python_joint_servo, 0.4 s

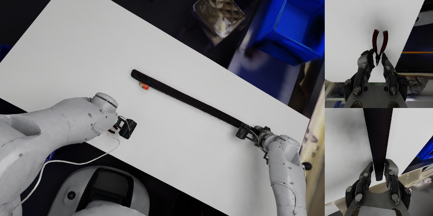R joints 15 -28 -27 -67 -67 -48 18, 535 -525 34, 36 -12 -92, 92 -9 37, 32. L joints -55 -86 71 -110 0 -28 -14, 355 159 65, 0 0 -100, -98 17 0, 18. Camera 283 94 950, 22 -16 -96, 30 -93 22
right.servo_j([0.256, -0.485, -0.466, -1.162, -1.169, -0.839, 0.322])
right.gripper.move(0.032)
left.servo_j([-0.965, -1.496, 1.245, -1.927, 0.004, -0.481, -0.244])
left.gripper.move(0.018)

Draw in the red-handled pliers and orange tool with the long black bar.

right.servo_j([0.324, -0.535, -0.579, -1.093, -1.306, -0.963, 0.093])
right.gripper.move(0.000)
left.servo_j([-0.941, -1.648, 1.061, -1.968, -0.226, -0.340, -0.366])
left.gripper.move(0.000)
